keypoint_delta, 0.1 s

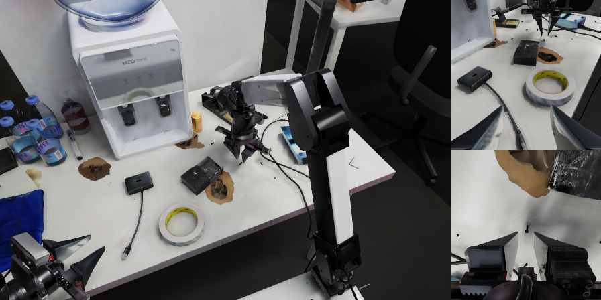R 45 674 565, 1 100 -1, -82 1 57, 20. L -260 561 247, 54 32 78, 82 -1 -57, 39. Camera 706, 0 75 66, 100 0 0

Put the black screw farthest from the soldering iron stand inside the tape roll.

R501508501495500503503500498 L500500500504500498496500503
